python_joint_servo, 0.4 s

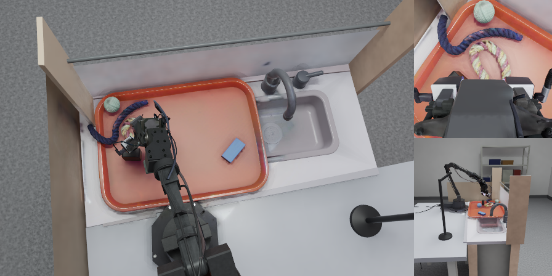R joints 15 -21 48 18 40 -35, 230 89 171, 32 27 -91, 62 -79 -1, 41. Camera 0 1 947, 26 -7 -96, -7 -100 5
arm.servo_j([0.254, -0.358, 0.829, 0.314, 0.704, -0.613])
arm.gripper.move(0.041)

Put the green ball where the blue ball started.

arm.servo_j([0.304, -0.216, 0.734, 0.464, 0.541, -0.724])
arm.gripper.move(0.042)
